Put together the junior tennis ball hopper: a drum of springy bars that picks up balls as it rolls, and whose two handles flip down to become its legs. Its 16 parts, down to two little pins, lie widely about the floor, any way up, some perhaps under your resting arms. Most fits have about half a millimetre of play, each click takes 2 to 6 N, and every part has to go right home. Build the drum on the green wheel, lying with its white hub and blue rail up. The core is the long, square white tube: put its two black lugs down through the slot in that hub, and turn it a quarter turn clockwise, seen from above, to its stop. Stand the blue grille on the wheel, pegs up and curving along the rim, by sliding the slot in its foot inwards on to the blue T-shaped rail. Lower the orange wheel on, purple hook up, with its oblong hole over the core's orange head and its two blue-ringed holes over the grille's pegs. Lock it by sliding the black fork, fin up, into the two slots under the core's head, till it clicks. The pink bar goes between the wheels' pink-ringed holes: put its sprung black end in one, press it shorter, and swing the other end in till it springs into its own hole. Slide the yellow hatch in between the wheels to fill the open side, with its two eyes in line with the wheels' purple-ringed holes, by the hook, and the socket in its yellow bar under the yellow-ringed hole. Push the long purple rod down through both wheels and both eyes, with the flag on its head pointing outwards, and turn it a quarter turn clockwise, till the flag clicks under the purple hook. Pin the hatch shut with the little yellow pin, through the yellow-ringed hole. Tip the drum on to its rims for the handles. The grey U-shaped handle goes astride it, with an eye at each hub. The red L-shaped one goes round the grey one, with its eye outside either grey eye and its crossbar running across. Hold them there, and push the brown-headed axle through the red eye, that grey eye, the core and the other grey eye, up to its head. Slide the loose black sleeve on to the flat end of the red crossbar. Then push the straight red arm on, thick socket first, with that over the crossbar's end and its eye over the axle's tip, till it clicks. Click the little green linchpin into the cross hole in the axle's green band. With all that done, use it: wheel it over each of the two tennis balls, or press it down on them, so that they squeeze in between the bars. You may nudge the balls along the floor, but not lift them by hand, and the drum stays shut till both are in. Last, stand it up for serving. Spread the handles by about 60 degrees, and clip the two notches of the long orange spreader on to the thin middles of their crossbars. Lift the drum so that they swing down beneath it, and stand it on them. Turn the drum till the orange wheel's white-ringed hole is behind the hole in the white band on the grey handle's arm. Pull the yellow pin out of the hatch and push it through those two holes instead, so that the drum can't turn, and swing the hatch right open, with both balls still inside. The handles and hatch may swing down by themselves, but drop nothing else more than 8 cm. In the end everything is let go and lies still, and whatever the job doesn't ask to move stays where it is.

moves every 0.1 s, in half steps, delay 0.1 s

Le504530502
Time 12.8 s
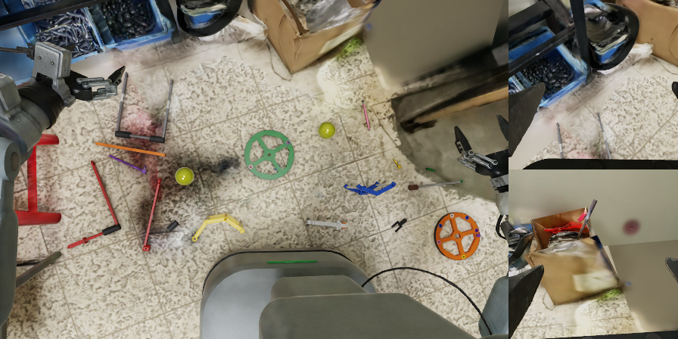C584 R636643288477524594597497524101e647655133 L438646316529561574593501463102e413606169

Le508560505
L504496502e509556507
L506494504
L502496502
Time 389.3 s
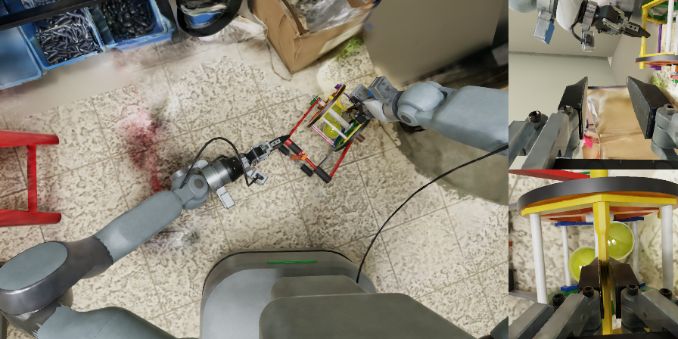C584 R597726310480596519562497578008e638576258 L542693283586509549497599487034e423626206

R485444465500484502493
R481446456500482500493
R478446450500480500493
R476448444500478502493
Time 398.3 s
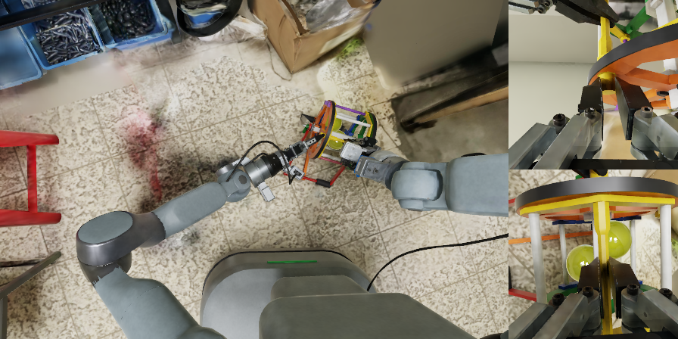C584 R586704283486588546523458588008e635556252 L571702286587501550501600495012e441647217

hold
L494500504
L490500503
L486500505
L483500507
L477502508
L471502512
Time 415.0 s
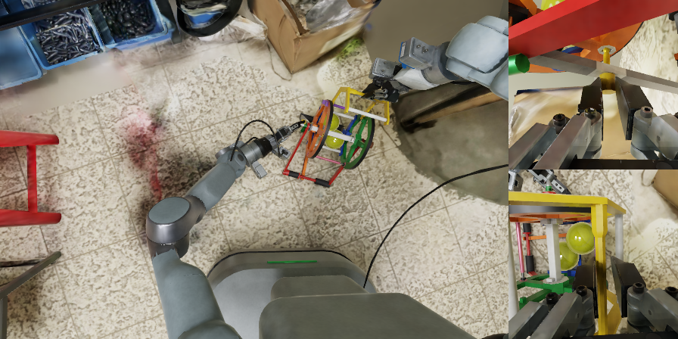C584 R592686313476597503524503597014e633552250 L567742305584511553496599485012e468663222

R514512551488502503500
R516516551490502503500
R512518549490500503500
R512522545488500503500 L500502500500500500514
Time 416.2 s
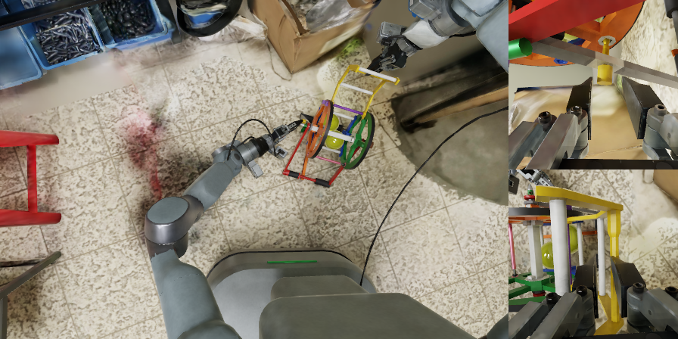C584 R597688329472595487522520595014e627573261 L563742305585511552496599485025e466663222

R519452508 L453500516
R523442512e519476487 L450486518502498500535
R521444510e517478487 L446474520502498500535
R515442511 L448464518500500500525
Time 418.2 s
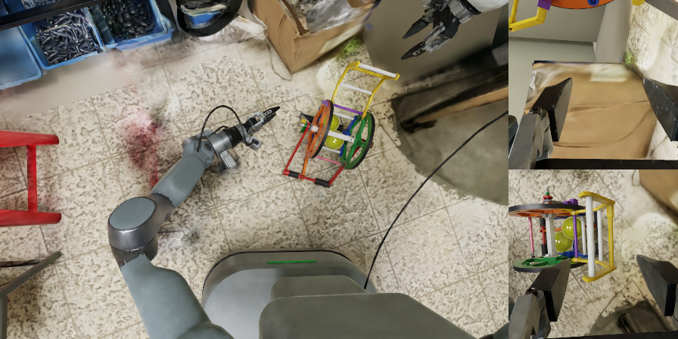C584 R605660333471595487523520595059e630563257 L542733311584512552496599485060e452654222

hold
hold
hold
hold
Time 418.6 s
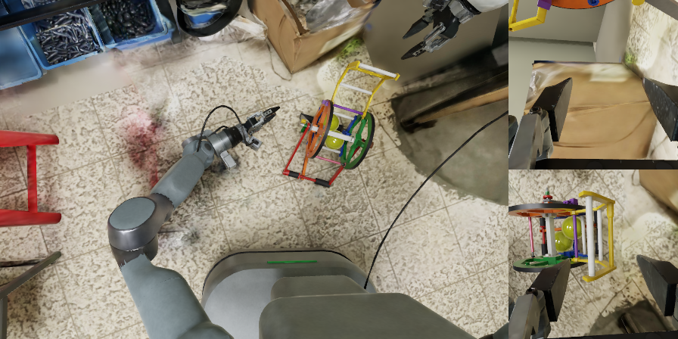C584 R605660333472595487523520595059e630563257 L542732311584512552496599485060e452654222

hold
hold
hold
hold
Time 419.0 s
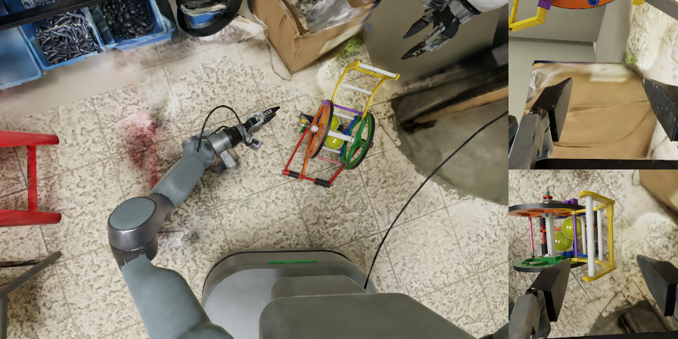C584 R605660333472595487523520595059e630563257 L542732311584512552496599485060e452654222

done
